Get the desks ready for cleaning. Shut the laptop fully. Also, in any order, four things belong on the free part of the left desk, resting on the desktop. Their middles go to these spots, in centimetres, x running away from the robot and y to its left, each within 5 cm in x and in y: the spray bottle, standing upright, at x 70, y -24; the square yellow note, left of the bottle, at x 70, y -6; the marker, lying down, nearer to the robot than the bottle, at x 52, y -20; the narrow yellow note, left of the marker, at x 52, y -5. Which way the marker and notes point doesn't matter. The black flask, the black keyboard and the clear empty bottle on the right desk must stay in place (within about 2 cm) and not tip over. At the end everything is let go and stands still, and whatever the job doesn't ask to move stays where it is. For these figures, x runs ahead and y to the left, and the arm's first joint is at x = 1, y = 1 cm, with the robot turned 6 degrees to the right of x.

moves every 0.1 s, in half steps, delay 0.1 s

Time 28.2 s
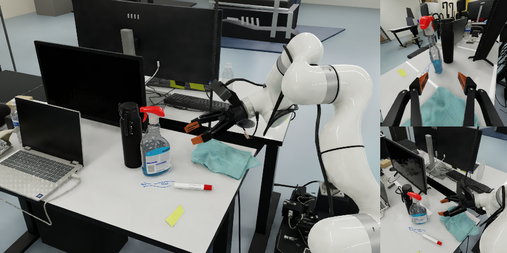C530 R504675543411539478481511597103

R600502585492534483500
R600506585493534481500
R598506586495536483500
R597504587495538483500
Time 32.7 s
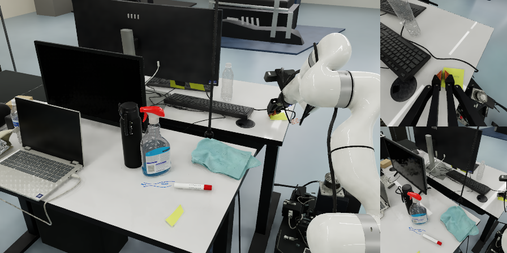C530 R598698632485573567597500523009

R500502497500500500492
R501502499500500500492
hold
hold
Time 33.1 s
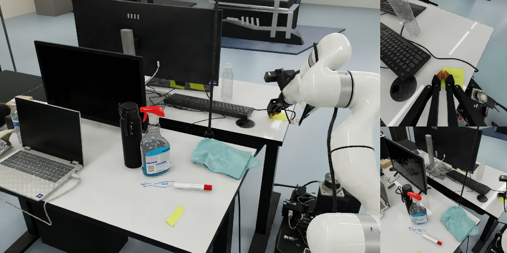C530 R598698632485573567597500523009

R507482496
R513462493
R524428491
R530404488
R517400483501500499492
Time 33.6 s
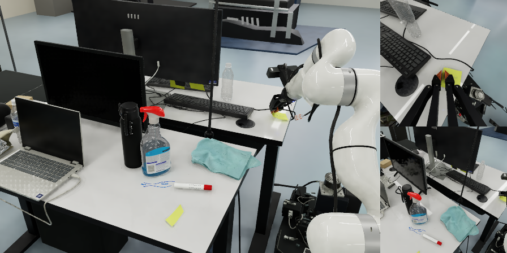C530 R602688629484574566597500523009

R501408477499500496492
R462424457494500494492
R428432439492498491492
R407444423492496488492
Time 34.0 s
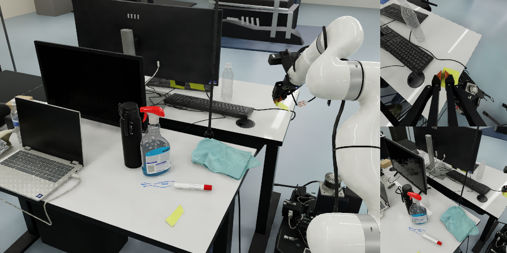C530 R598675622488576563597497522009

R402450417492498488492
R396460408492496491492
R398464404495496491492
R402472400495496491492
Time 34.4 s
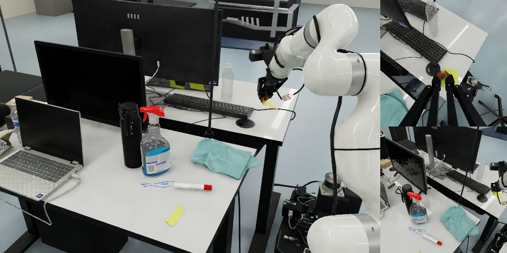C530 R579666605493581558597491524009

R401474398495494491492
R405478397496492493492
R405480397496492496492
R408484394496492496492
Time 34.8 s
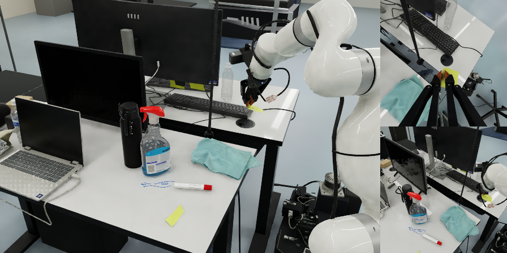C530 R557662582495584554595487529009

R408486394499492496492
R409488393500492497492
R411490392499490499492
R411492392500488500492
